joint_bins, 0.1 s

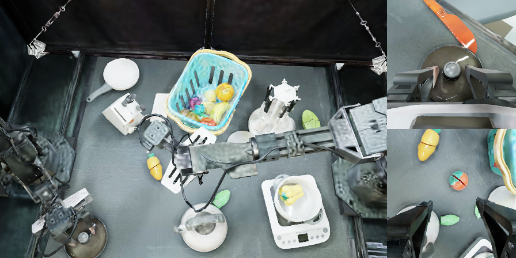R joints 10 27 -21 -21 79 46, -20 38 162, 33 14 -93, 81 -55 20, 57. L joints -49 -11 81 -2 -27 1, -187 301 25, -53 -47 -70, -67 74 1, 41. Camera -301 15 917, 44 2 -90, 5 -100 1

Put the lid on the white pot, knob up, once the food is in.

125 150 99 130 134 147 227 128 127 128 128 129 128 165
